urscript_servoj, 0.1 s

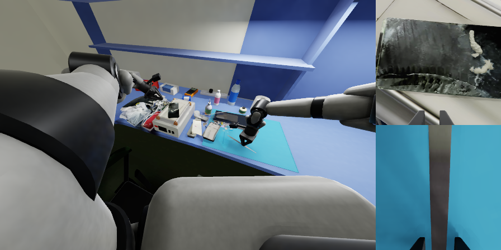R joints -68 50 -85 -88 56 59 -22, 419 -271 17, -9 0 -100, 69 -72 -6, 16. L joints -71 13 16 -4 -37 -20 -90, 639 223 194, 11 -69 -71, -99 -16 0, 8. Torso joints 562. Base. Camera 63 61 537, 70 0 -71, -1 -100 -1
servoj([-1.1821, 0.8678, -1.4896, -1.5402, 0.9761, 1.0246, -0.3889]) # right
rq_move(211) # right
servoj([-1.2361, 0.2203, 0.2833, -0.0677, -0.6409, -0.3548, -1.5649]) # left
rq_move(233) # left
set_torso([0.562])
set_base([0.000, 0.000, 0.0000])

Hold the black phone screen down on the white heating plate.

servoj([-1.1812, 0.8678, -1.4860, -1.5402, 0.9755, 1.0211, -0.3829]) # right
rq_move(173) # right
servoj([-1.2372, 0.2200, 0.2833, -0.0677, -0.6409, -0.3560, -1.5649]) # left
rq_move(153) # left
set_base([0.000, 0.000, 0.0001])
